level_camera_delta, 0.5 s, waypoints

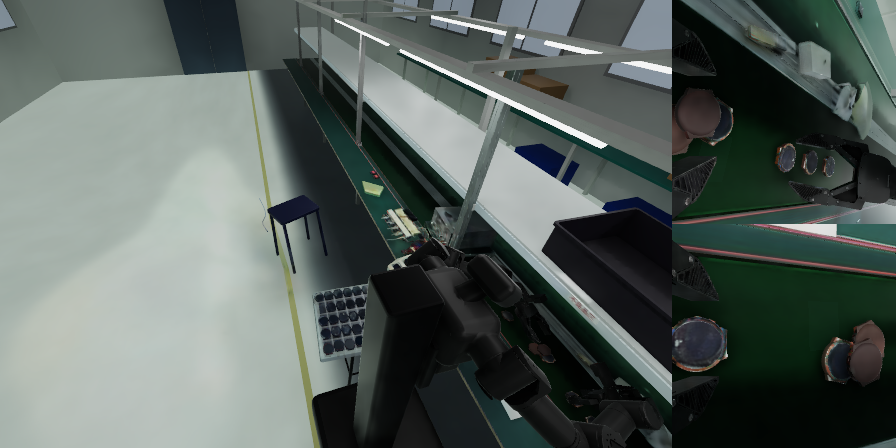R 962 1318 535, -11 88 46, 97 0 23, 70. L 926 1274 757, 43 53 -73, -86 -1 -52, 74. Camera 1350, 0 63 78, 100 0 0

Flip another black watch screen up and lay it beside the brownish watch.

R475452515518545497501 L500500500500500500501
